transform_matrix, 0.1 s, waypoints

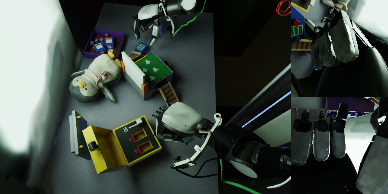R 474 -233 51, 42 66 -62, -84 54 0, 55, tips 40 112 71, 44 32 77, 24 75 5, 38 73 -10, 51 70 -25. L 397 212 119, 6 -31 -95, 74 -62 25, 25, tips 35 -94 74, 37 -43 77, 22 -73 12, 37 -72 -1, 51 -71 -14. Camera 461 380 678, 1 -46 -89, -100 -2 0
right matrix: -0.335 -0.841 0.425 0.474 -0.517 0.541 0.663 -0.233 -0.788 0.003 -0.616 0.051; gripper: 0.055; thumb: 0.040 0.112 0.071; index: 0.044 0.032 0.077; middle: 0.024 0.075 0.005; ring: 0.038 0.073 -0.010; little: 0.051 0.070 -0.025
left matrix: 0.665 0.745 0.060 0.397 0.722 -0.620 -0.306 0.212 -0.191 0.247 -0.950 0.119; gripper: 0.025; thumb: 0.035 -0.094 0.074; index: 0.037 -0.043 0.077; middle: 0.022 -0.073 0.012; ring: 0.037 -0.072 -0.001; little: 0.051 -0.071 -0.014

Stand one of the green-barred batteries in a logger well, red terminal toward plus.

right matrix: -0.330 -0.848 0.414 0.474 -0.522 0.530 0.669 -0.233 -0.787 0.004 -0.617 0.050; gripper: 0.061; thumb: 0.040 0.110 0.070; index: 0.044 0.033 0.077
left matrix: 0.849 0.521 0.087 0.434 0.524 -0.806 -0.276 0.236 -0.073 0.279 -0.957 0.118; gripper: 0.000
